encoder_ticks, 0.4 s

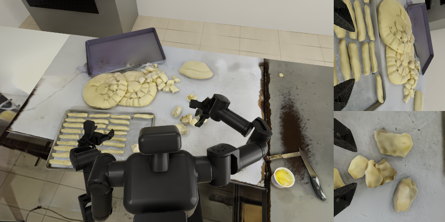R joints -48 -57 61 -103 -11 43 58, 446 -236 38, 5 34 -94, 99 -16 0, 69. L joints 22 13 30 -154 -6 73 -50, 374 337 169, 78 -21 -60, -27 -96 -1, 95. Camera -200 -35 1274, 51 -1 -86, -6 -100 -3
1507,1397,2746,873,1923,2532,2711,69,2299,2194,2393,298,1979,2873,1484,95

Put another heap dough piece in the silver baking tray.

1521,1421,2755,897,1932,2522,2688,62,2299,2194,2393,298,1979,2873,1484,95
